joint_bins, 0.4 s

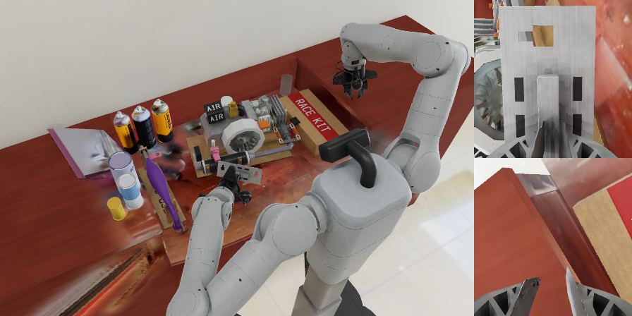R joints -114 63 94 -91 26 -47 64, 399 -382 228, -7 -26 -96, 52 82 -26, 24. L joints 141 -21 -115 -136 30 -11 -16, 355 133 130, 63 -66 -42, -30 29 -91, 12. Camera -363 525 1178, 57 -31 -76, -48 -88 0

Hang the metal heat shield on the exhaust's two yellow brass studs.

128 128 128 128 128 128 128 77 116 75 172 125 180 146 158 0
